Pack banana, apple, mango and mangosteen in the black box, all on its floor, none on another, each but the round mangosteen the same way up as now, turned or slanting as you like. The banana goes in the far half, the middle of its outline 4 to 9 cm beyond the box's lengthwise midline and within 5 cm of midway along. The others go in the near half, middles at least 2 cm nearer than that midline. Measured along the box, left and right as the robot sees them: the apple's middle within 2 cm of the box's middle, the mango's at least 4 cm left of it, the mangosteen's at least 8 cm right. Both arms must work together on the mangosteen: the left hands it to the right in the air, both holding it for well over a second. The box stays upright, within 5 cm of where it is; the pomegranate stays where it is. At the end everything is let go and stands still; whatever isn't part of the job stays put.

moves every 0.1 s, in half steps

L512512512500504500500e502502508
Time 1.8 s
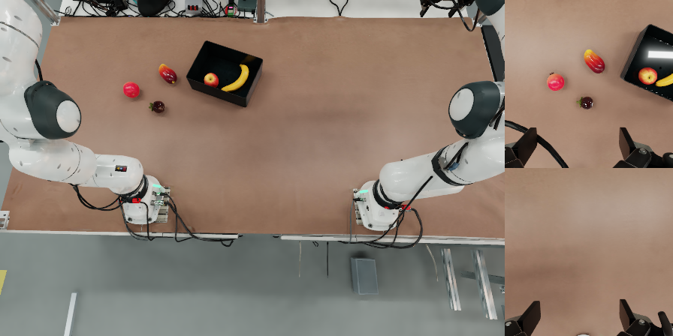C575 R651679425502600493600498494089e638630314 L383670429497600503600503502090e374628313

L549546539500512498500e507506534
L608600578500526496500e516514570
L679664612498542494500e533528607
L652642590496536494500e530524595
L696684589494542494500e549540615
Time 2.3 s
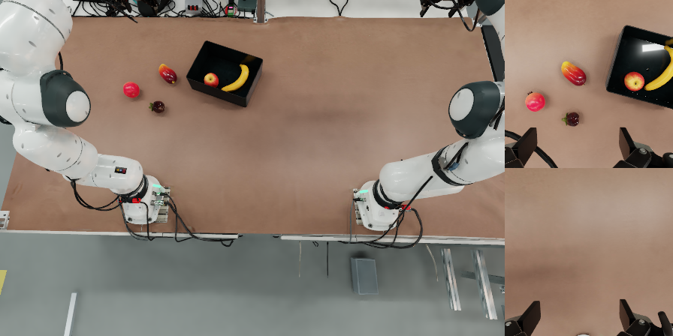C575 R651679425502600493600498494089e638630314 L404691442499600502599502486090e378631324

L734718577496550492500e571554620
L683662556500540492500e558544589
L719702531498546494500e580560592
L736730502498550494500e598574588
L678670498500538494500e577558562
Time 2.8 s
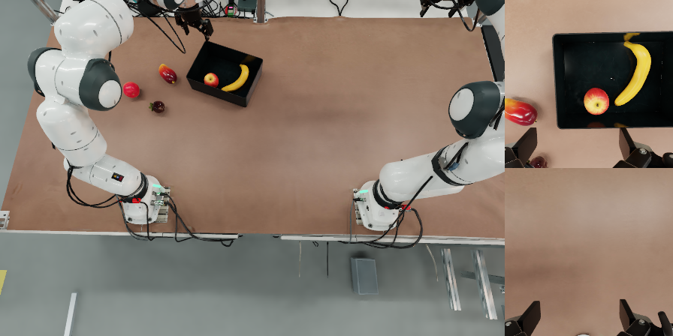C575 R651679425502600493600498494089e638630314 L445730448501600500591499458090e391641342

L689694474498540494500e591570558
L675692456498540496500e593574546
L661678448500538494500e591572534
L625638455500530496500e573558522
L571578476502518496500e544536511
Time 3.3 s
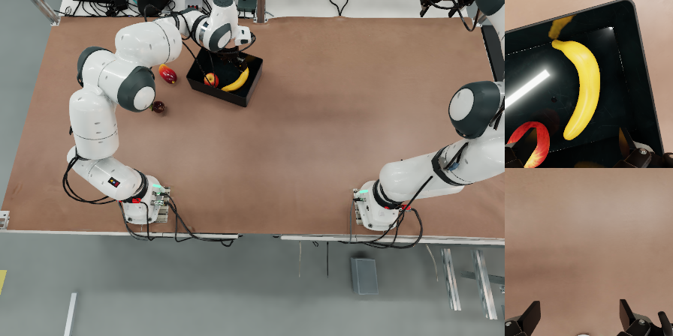C575 R651679425502600493600498494089e638630314 L476766437502600498579497439090e407653350

L528522499502508496500
L502486516
L496474520
L498476512
L502482504
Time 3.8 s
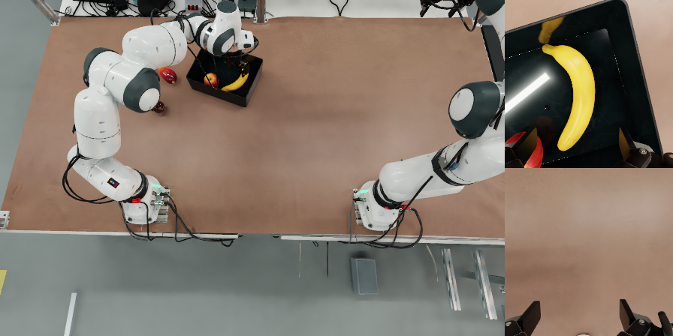C575 R651679425502600493600498494089e638630314 L478768439503600499578497438090e409655351

L502486500
L500490498
L500494496
L498498496
L498500494
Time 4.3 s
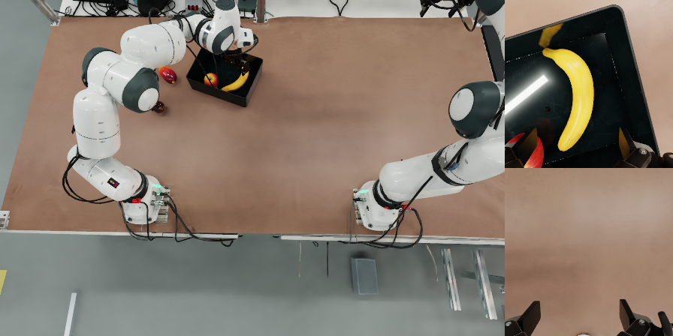C575 R651679425502600493600498494089e638630314 L478767439505600499578496437090e408654351

L498502494
L498502494
L498502496
L498502496
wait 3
L504502508500502500483
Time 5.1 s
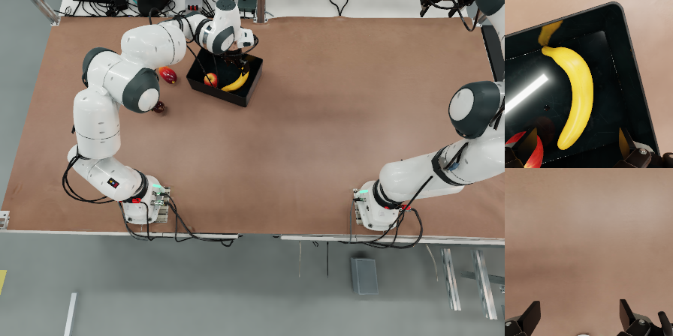C575 R651679425502600493600498494089e638630314 L478767439504600498578496437090e409654351

L512502518500502500483
L519530524500502500475
L525558527500502500491
L525594527500502500492
L527620527
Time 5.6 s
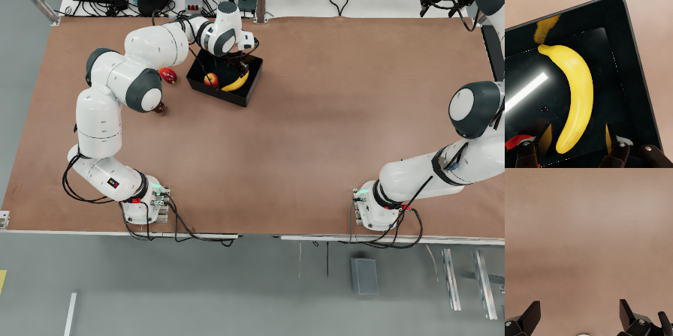C575 R651679425502600493600498494089e638630314 L478772438503600497577496437064e410657352

L527622527
L527614527
L525588527
L523566527
L523548525504500496500
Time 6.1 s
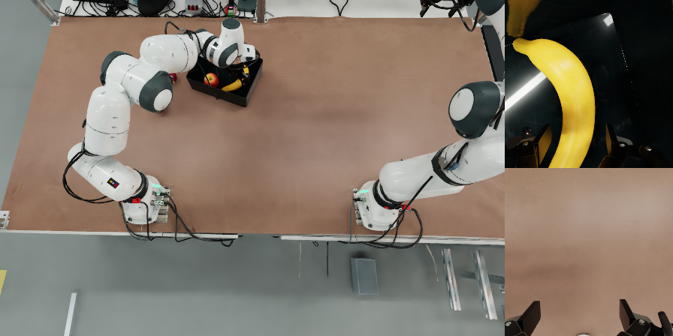C575 R651679425502600493600498494089e638630314 L479789439502600496577496436064e414665357

L521538526504500496500
L521528524504500496500
L521520524504500496500
L521516524504500496500
L521514522504500496500
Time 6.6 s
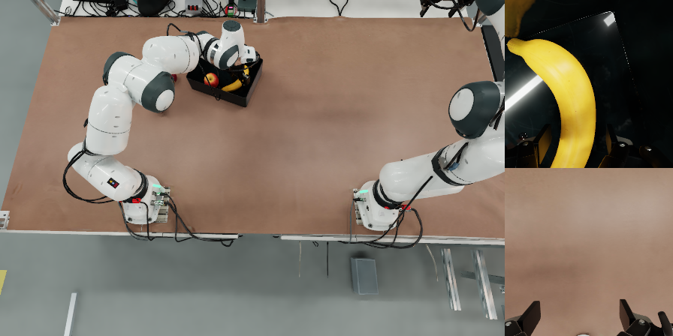C575 R651679425502600493600498494089e638630314 L479792439502600496577496436064e415667358

L519514522504500496500
L519516522
L516516518504500496460
L512512512502500498460
L508508506500500498460
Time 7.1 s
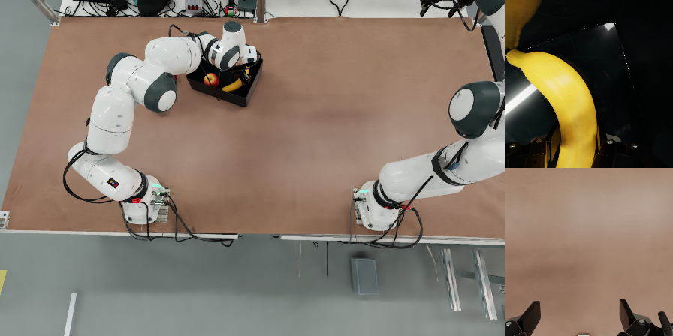C575 R651679425502600493600498494089e638630314 L481794441504600498577496436042e415670359

L504500502500500498460
L498490494500500498461
L496480488500500500462
L494450484500500500462
L492418480
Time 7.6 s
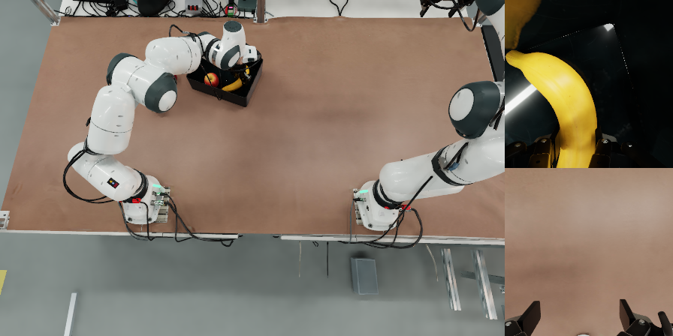C575 R651679425502600493600498494089e638630314 L482793442504600499577496436038e415669358

L490382480
L485354476
L479354472
L477368469
L475402469
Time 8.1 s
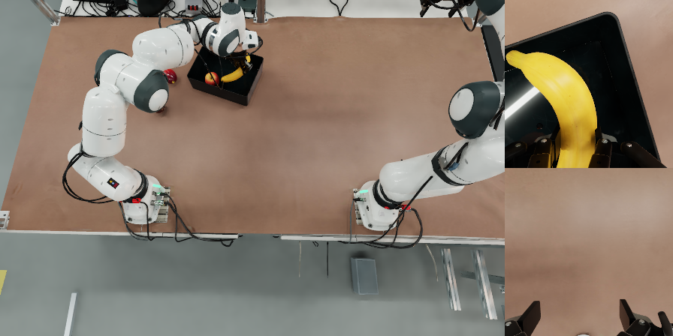C575 R651679425502600493600498494089e638630314 L483772443506600500577496436037e412661354

L475434469494500504490
L477466469494498504490
L477482471496498504490
L479488472
L479488472
L479488474
L479488474
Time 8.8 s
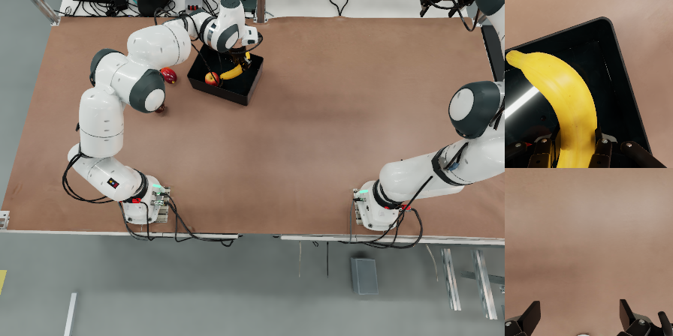C575 R651679425502600493600498494089e638630314 L483767442505600500577496436037e411658353

L479488476
L481488478
L488490484
L492496492
hold
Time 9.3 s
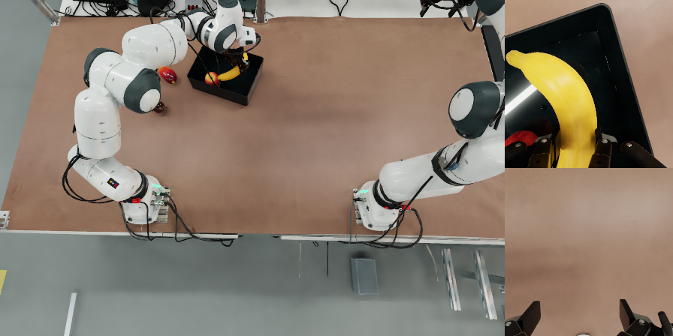C575 R651679425502600493600498494089e638630314 L480765439504600498577496436037e409655351

L500504504
L502506506
L504504508
L504504508
L504504508
L504504508
L504504508
L504504508
L504504508
L502504510500508500490
L498502514502516500490
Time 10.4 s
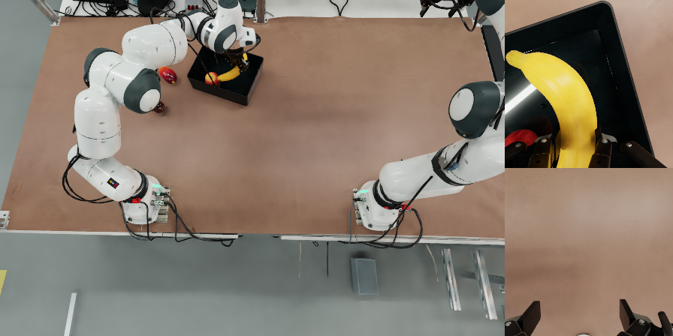C575 R651679425502600493600498494089e638630314 L480765439504600498577496436037e409655351

L490502520504536500490
L483500524504554500490
L477500531506570500490
L473498535506580500490
L473500537506588502490
